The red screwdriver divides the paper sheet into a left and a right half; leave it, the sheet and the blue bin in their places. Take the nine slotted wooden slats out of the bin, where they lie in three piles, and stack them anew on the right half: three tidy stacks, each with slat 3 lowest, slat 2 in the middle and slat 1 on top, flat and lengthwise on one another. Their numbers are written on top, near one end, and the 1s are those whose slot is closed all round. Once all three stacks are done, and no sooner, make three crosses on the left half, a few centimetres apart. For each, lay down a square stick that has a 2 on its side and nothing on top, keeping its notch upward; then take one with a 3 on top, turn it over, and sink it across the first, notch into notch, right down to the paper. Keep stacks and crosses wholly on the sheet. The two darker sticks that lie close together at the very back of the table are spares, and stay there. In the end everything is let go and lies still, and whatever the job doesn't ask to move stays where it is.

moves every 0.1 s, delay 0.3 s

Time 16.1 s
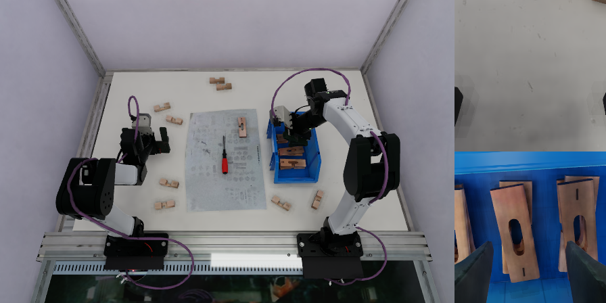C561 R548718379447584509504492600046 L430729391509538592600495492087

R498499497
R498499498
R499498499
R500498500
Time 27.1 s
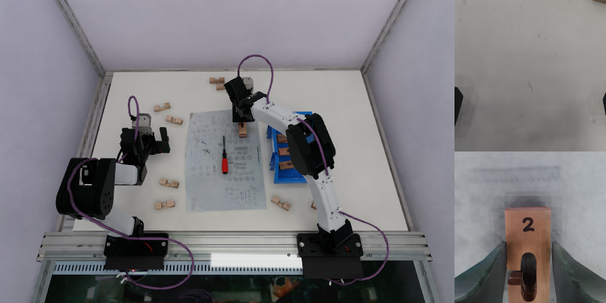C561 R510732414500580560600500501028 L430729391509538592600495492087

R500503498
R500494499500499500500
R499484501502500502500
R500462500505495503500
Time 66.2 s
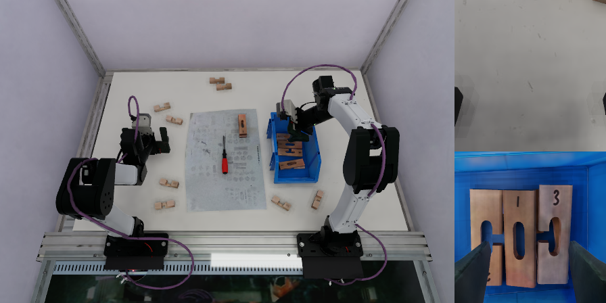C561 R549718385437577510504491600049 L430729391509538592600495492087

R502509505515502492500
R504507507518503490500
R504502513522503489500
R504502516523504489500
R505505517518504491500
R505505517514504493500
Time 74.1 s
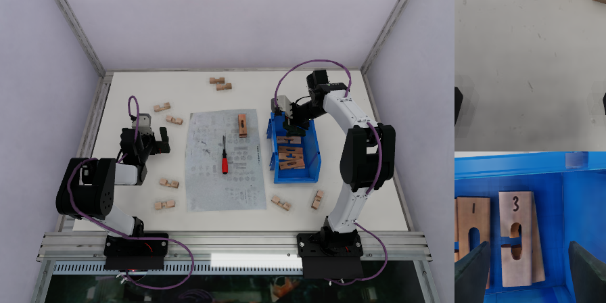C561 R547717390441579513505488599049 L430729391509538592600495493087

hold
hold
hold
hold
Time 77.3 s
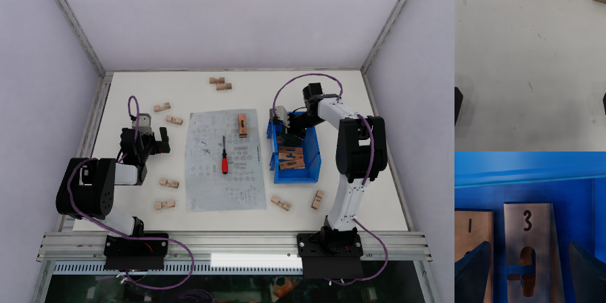C561 R547733389440579508506495600049 L430729391509538592600495493087

R501500500501500499461
R501500500501500499473
R501500500500500499473
R501500500500500499473
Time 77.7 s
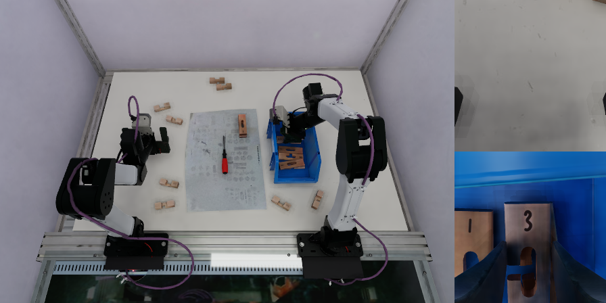C561 R547733389440579508506495600028 L430729391509538592600495493087

R501490501502500500490
R501480502503500500490
R501455503506500500490
R500430505508500500490
R499403507510500501490
R497387510510501501490
R491395501505510501490
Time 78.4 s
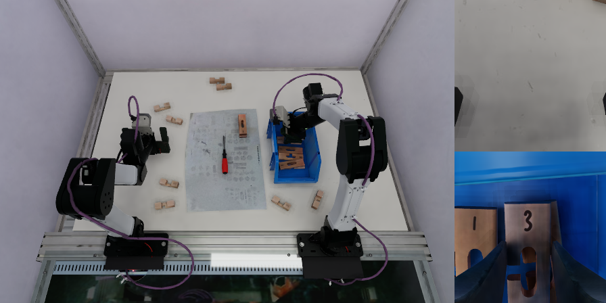C561 R548731388440580507507496600028 L430729391509538592600495493087

R486411490499520500490
R477439481494534500490
R472454482493545499490
R467470488495555500490
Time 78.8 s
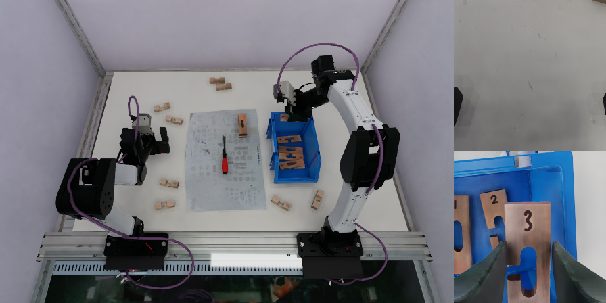C561 R547702394441578520510483598028 L430729391509538592600495493087

R464485494497561501490
R463507497498563502490
R462520502501563503490
R462530505504561505490
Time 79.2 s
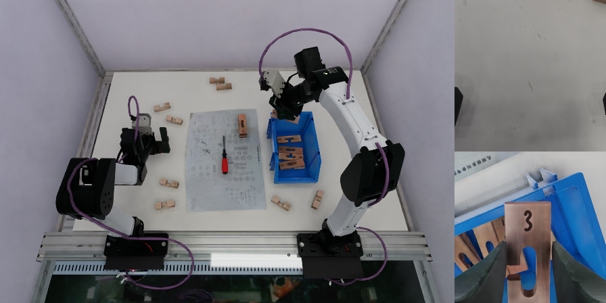C561 R535691387453582532542489590028 L430729391509538592600495493087

R462535508507559506490
R465545512510555507490
R469556513510552506490
R478558514511544506490
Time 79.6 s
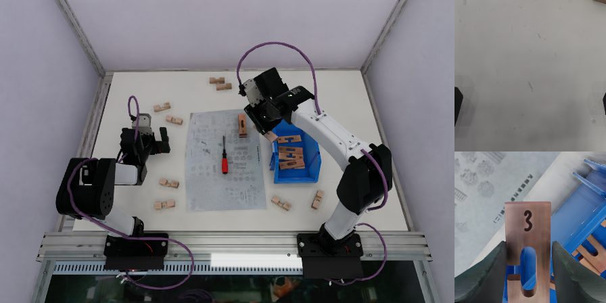C561 R520701380478586546583492555028 L430729391509538592600495493087

R484553517512538506490
R491539519512527506490
R494529520512519506490
R496517520511512505490
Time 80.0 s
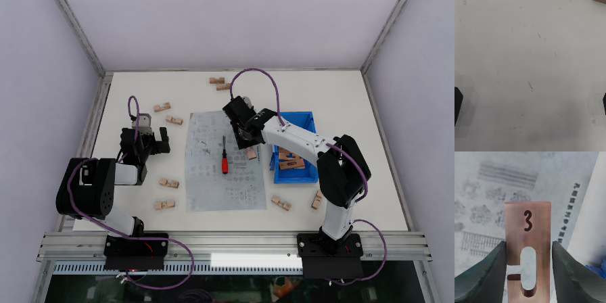C561 R511723377498585552598490520028 L430729391509538592600495493087

R496511517510507503490
R496504516508505502490
R497500514507504501490
R499497512506503501490
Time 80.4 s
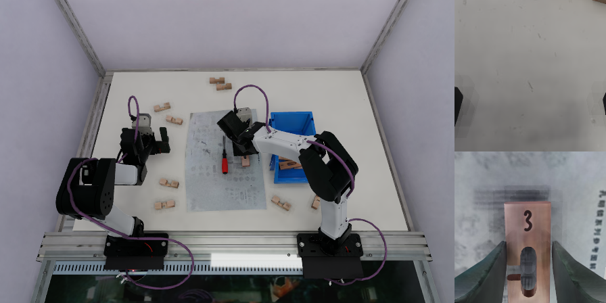C561 R511732379503583555600492506028 L430729391509538592600495493087

R500496511506503500490
R500496510505502500490
R500496509505502499490
R500496508504502499490
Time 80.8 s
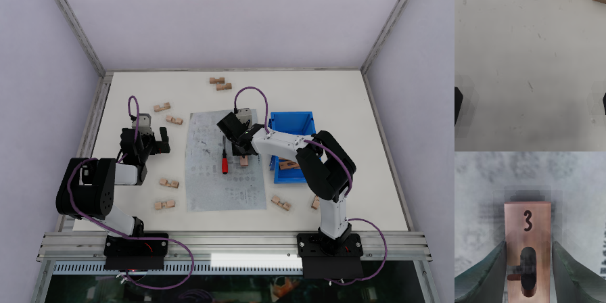C561 R510734380502582557600494504028 L430729391509538592600495493087

R500497506503501499490
R500498504
R499498503
R498498502
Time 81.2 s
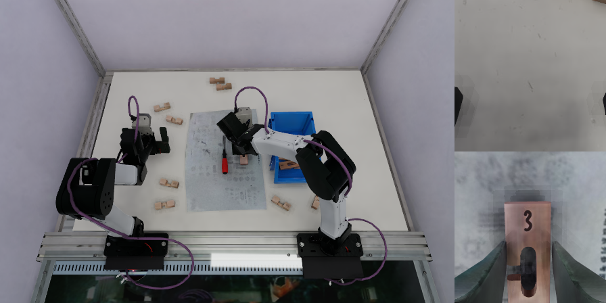C561 R510733382504580559600493503028 L430729391509538592600495493087

R498498501
R498498500
R498498500
R499498501
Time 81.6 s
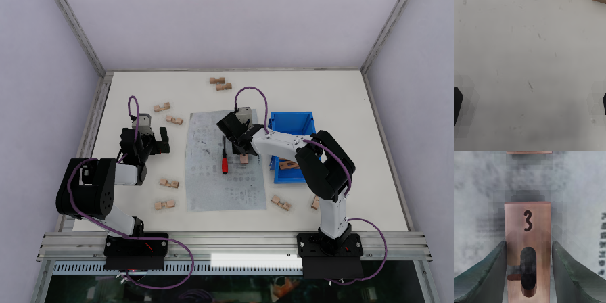C561 R510733382504579561600493502028 L430729391509538592600495493087

R499498501
R499498501
R498498500
R499498500
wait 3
R500503499
R500506499499500499490
R501508498
R501509498498500499490
R501507499
R501505499
R500504499499500499515
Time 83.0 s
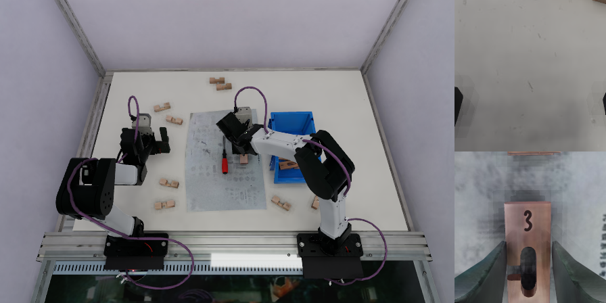C561 R510734382505580560600492502028 L430729391509538592600495493087

R500503499499500500515
R500503499499500500515
R501502499
R499494499501500501500
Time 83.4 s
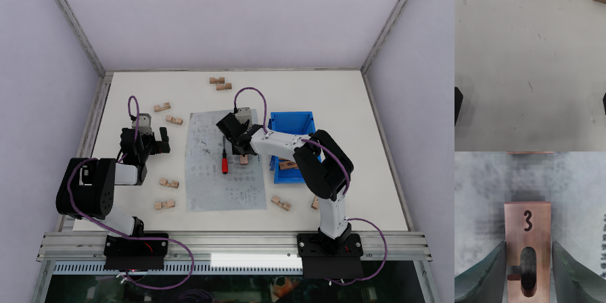C561 R510735383505580560600492502040 L430729391509538592600495493087

R498485500502500503500
R498465503505497505500
R498445505508494508500
R503427508507482507500
R509416510505471505500
R524424511502462499500
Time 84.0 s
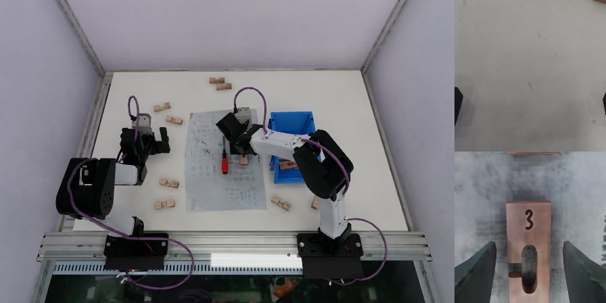C561 R510732383504579561600493503042 L430729391509538592600495493087

R534437510500455495500
R542454504498450491500
R545463500497447490500
R545470497497443491500
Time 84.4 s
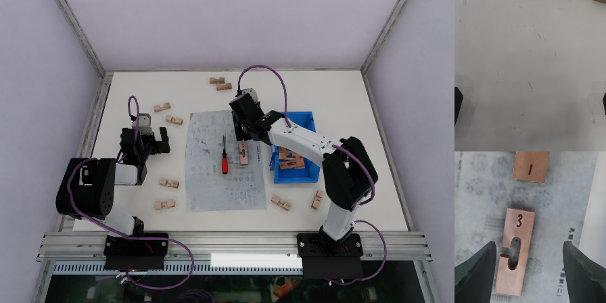C561 R515709388485576564596496527042 L430729391509538592600495493087

R544474495498441493500
R540485492500439496500
R536498490500438498500
R528519488499439499500
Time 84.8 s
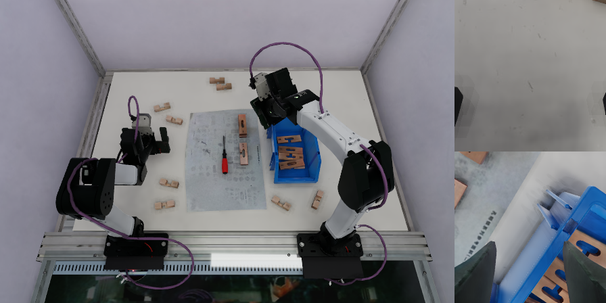C561 R533700393468581550576489565042 L430729391509538592600495493087

R522534487498440500500
R511547486499448502500
R503552486500455504500
R495545487502469506500
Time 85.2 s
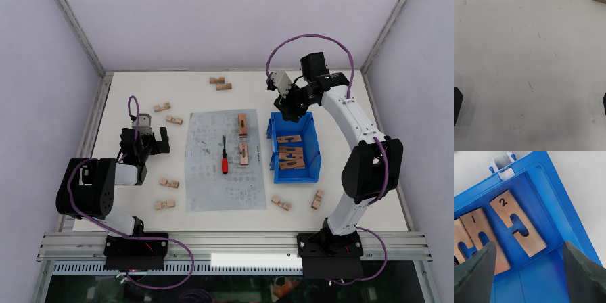C561 R546701394454583533541487590042 L430729391509538592600495493087

R492542486501480506500
R493528487499489507500
R493514494500494507500
R493505496500496507500
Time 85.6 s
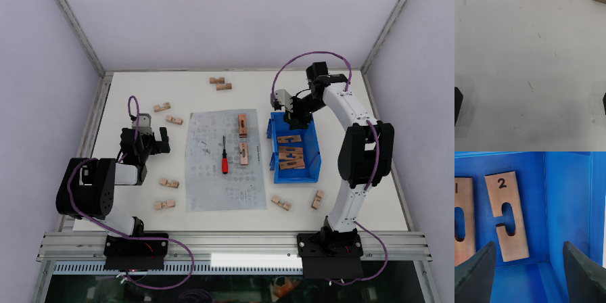C561 R550717392448584511502488599042 L430729391509538592600495493087

R494503494499497507500
R494503492498498506500
R495503491497499506500
R496503491497499505500
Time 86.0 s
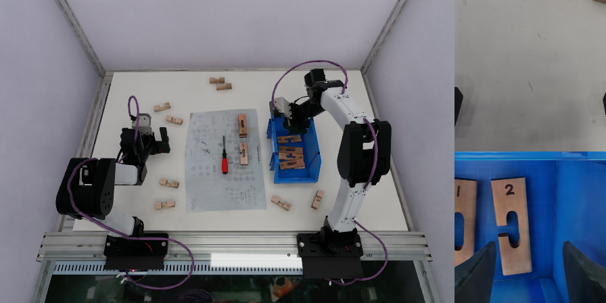C561 R549720392447584511498485599042 L430729391509538592600495493087

R496502493497499504500
R497500496499499503500
R498499498
R500500498
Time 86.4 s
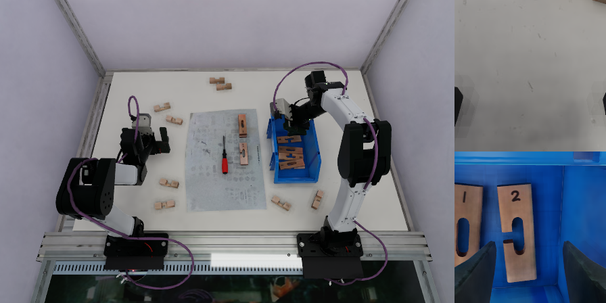C561 R549721391443582509497487599042 L430729391509538592600495493087

hold
hold
hold
hold
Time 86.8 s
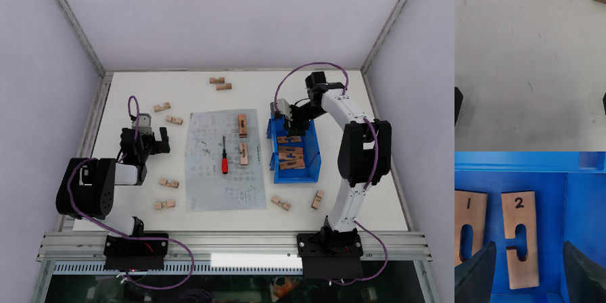C561 R548721390441581509497487599042 L430729391509538592600495493087

R501509499
R501517499
R501522499
R501521503
R501515506
R500513508503500500500
R500512508504500500500
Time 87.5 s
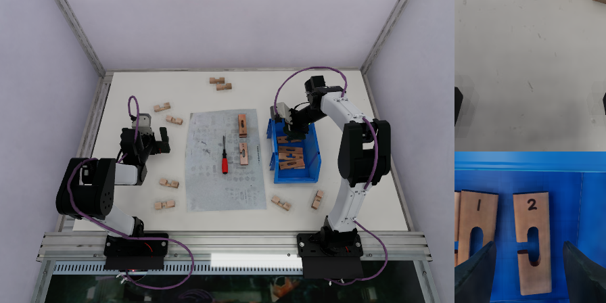C561 R548725388442581507497489599042 L430729391509538592600495493087

R500513508504500500500
R500514507503500500500
R500513508504500500500
R500512508504500500500
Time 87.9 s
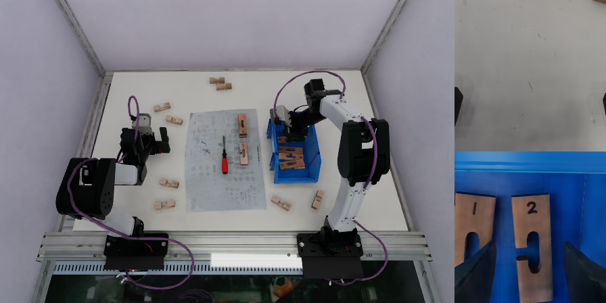C561 R548728389442581508497488599042 L430729391509538592600495493087

R500510507503500500500
R500507507
R500505507
R500504505
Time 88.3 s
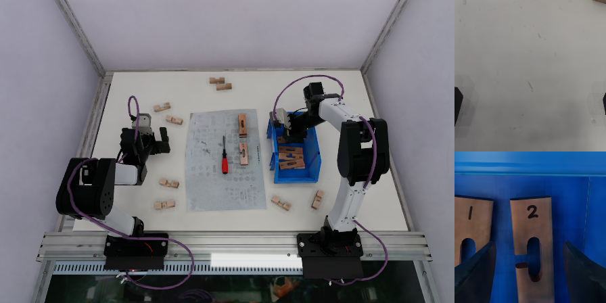C561 R548731389441581509497486599042 L430729391509538592600495493087

R500503505
R500503504
R500503504
R500502503
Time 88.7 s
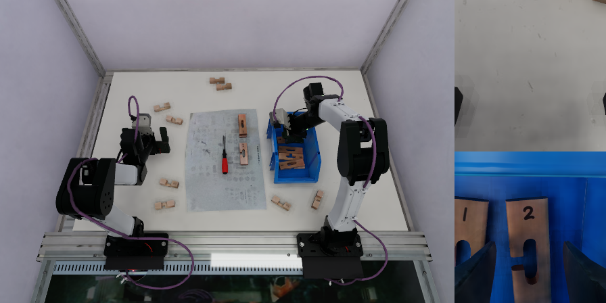C561 R548732390441580510497485599042 L430729391509538592600495493087

R500500502
hold
hold
hold
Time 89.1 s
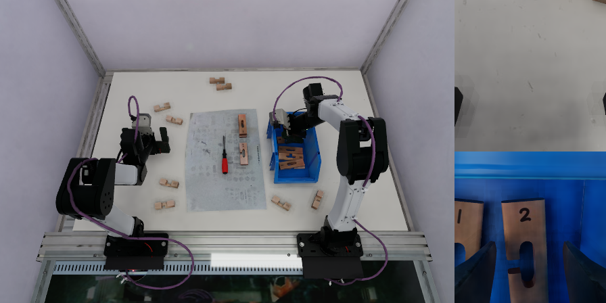C561 R548733390441580510497485599042 L430729391509538592600495493087

hold
R500502499
R500505499499500499500
R501508498498500499500
R501511497497500499500
R501511496497500499500
R501508497
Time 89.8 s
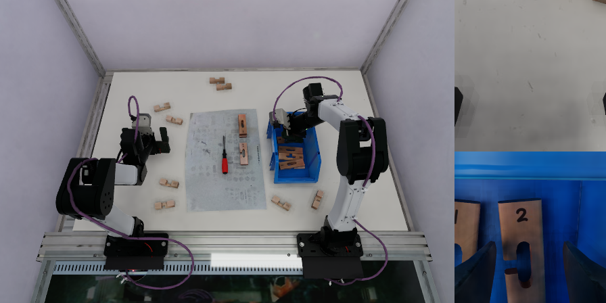C561 R548733391441580511497485599042 L430729391509538592600495493087

R501504498
R501503498
R501503498
R501503498
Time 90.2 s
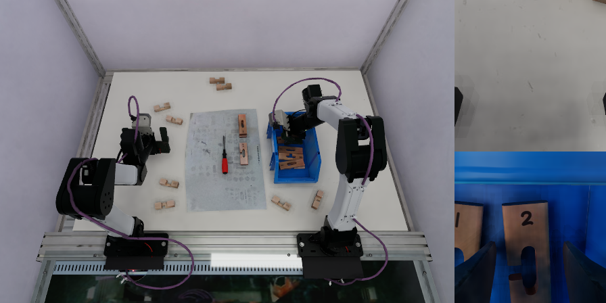C561 R548735390441581509497486599042 L430729391509538592600495493087

R501503498
R500503498
R501502498
R501501499
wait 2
R500500500500500499460
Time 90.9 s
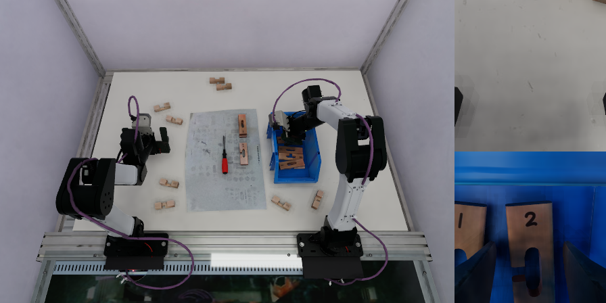C561 R548735390441581508497487599042 L430729391509538592600495493087

R500500500500500499460
R500500500500500499470
R500500500500500500472
R499500500500500500472
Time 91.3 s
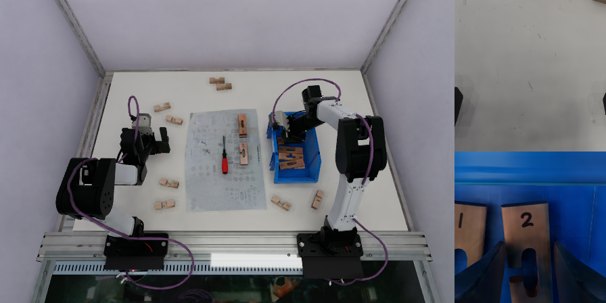C561 R548736390442581509497487599028 L430729391509538592600495493087

R500500500500500500472
R500491501
R499481502502500500490
R499458504505500500490
R499435506507500501490
R498409509509500501490
R498391510511500502490
R494390503507506501490
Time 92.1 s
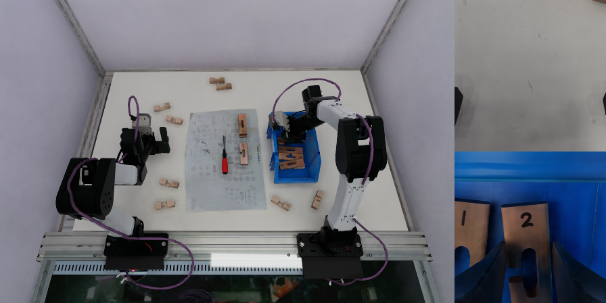C561 R549733389443582507497489599028 L430729391509538592600495493087

R491398493502511501490
R482420485497525500490
R475435481494536500490
R468454480494547501490
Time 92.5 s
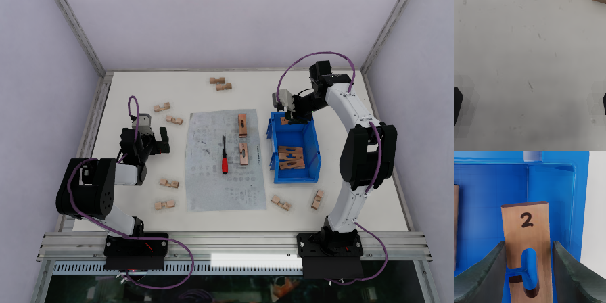C561 R548703396442579519500477597028 L430729391509538592600495493087

R467462486496555501490
R466478493499561502490
R464493496500564504490
R464513497501563505490
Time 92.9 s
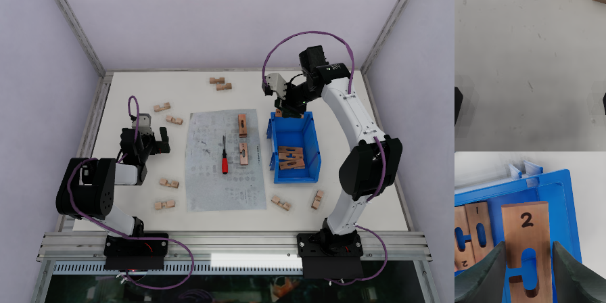C561 R537690389453583529529483594028 L430729391509538592600495493087

R463521500503562506490
R465529503506559507490
R465538506508557507490
R470550507509554507490
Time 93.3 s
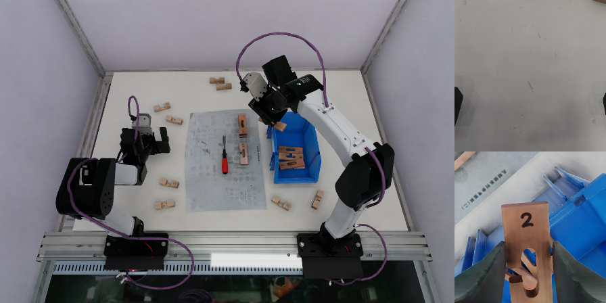C561 R524695383474586543569486571028 L430729391509538592600495493087

R474556508510551506490
R482553511511543506490
R487547514512535506490
R493535515512525505490
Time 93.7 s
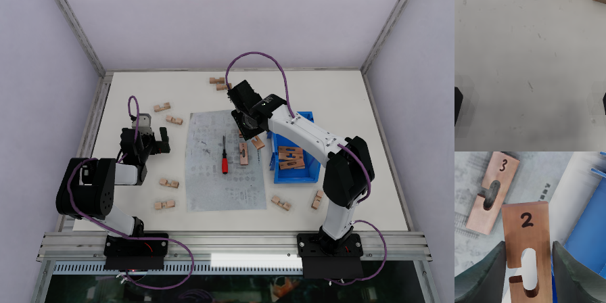C561 R513712379496587550593484534028 L430729391509538592600495493087

R496525516511517505490
R495515516510511505490
R496510514509508504490
R496503513508506503490
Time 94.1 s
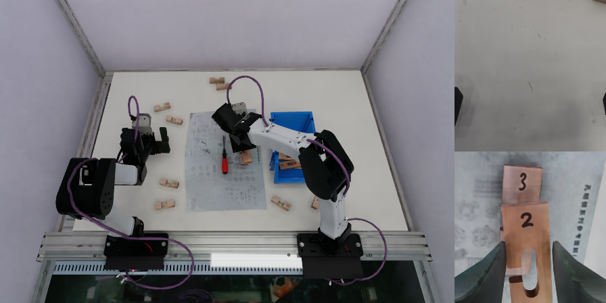C561 R511728379509585552598484510028 L430729391509538592600495493087

R497499511508504502490
R498496510507504501490
R499495509506503501490
R500494509506504500490
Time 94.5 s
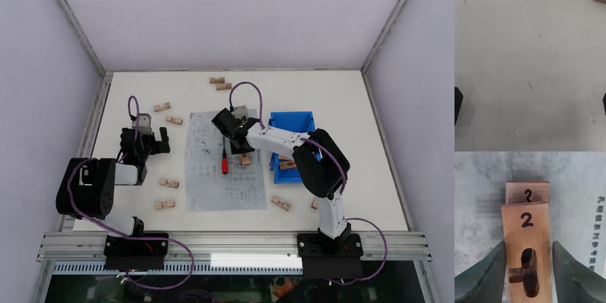C561 R510732380509584553599486506028 L430729391509538592600495493087

R500494509506503500490
R499495507505503500490
R500496505504502500490
R500498503
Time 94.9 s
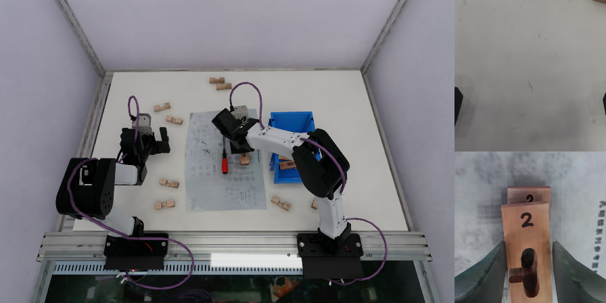C561 R510732381509583555599486504028 L430729391509538592600495493087

R500498502
hold
hold
hold
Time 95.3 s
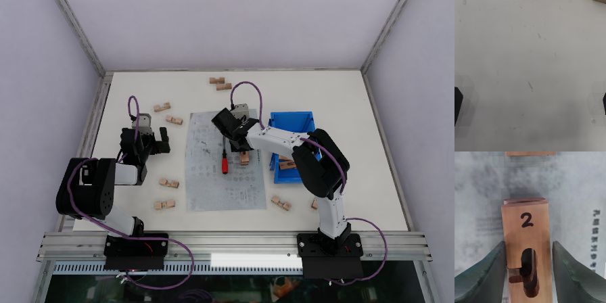C561 R510731383511581558599486501028 L430729391509538592600495493087

R499501500499502500490
R498502500499505500490
R499504500499505500490
R499505500498503499490
R499502500
R499500501499501499490
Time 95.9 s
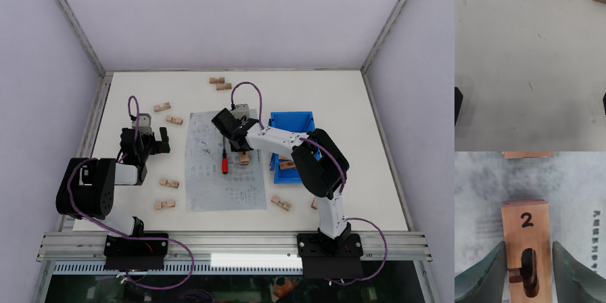C561 R511732383512581557599486498028 L430729391509538592600495493087

R499499501
R499499501
R499499501499500499519
R499499501499500499519
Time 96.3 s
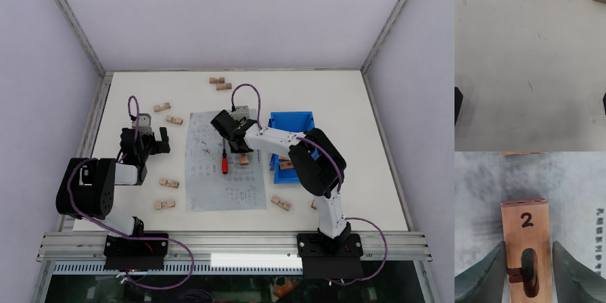C561 R511734383513581557599486497028 L430729391509538592600495493087

R499499501499500499518
R499497501
R498487502501500502500
R497479502503500504500
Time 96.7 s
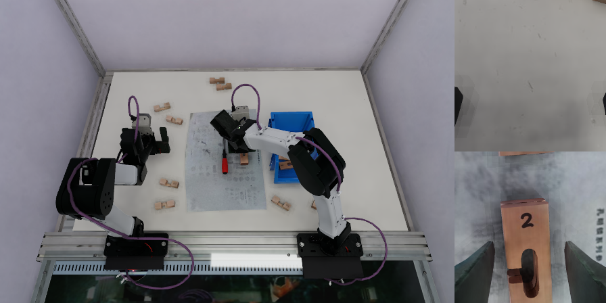C561 R511734383514581556599485497046 L430729391509538592600495493087

R497458503506495506500
R497438503508491509500
R503421501508477508500
R509415496505464506500
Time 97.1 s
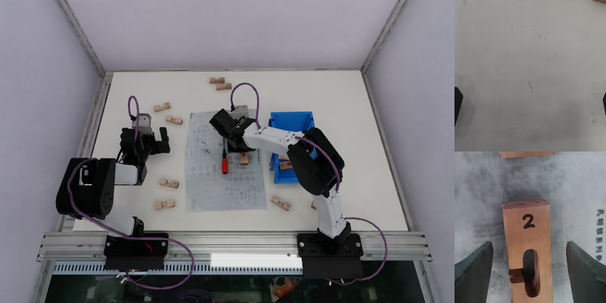C561 R510733383514582556599484497046 L430729391509538592600495493087

R523430488502454500500
R535450482499448495500
R542471474497443491500
R542479470497439490500
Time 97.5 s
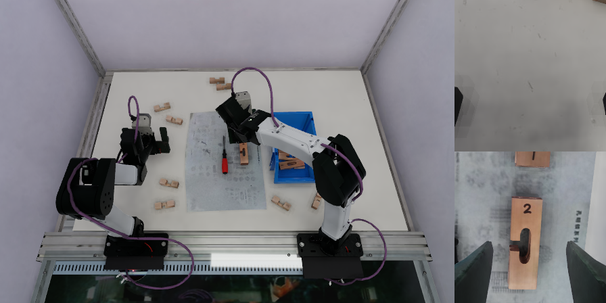C561 R511707384494576565598492518046 L430729391509538592600495493087

R541486466499437491500
R540490463501434493500
R536501461503433495500
R533510461504433497500
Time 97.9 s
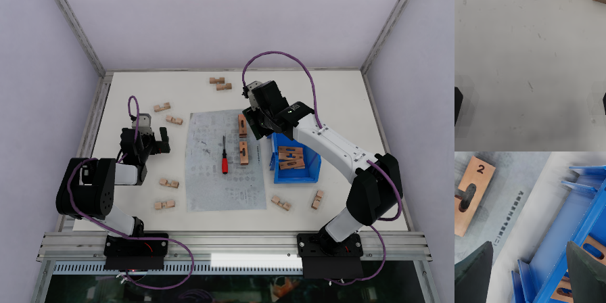C561 R527697380474579556580484559046 L430729391509538592600495493087

R524523463503434499500
R517530464502435502500
R506543469498441505500
R499555472494447507500
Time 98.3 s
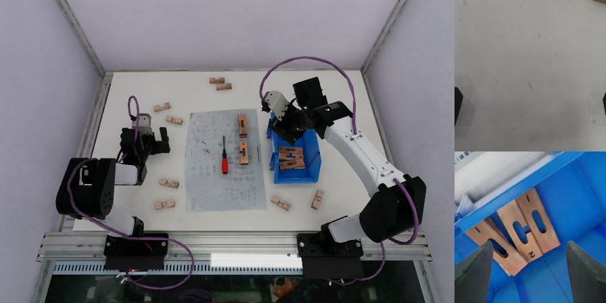C561 R544697372456581538539479590046 L430729391509538592600495493087

R492556476489462508500
R489546479488475509500
R488524484493486510500
R488509487496492510500
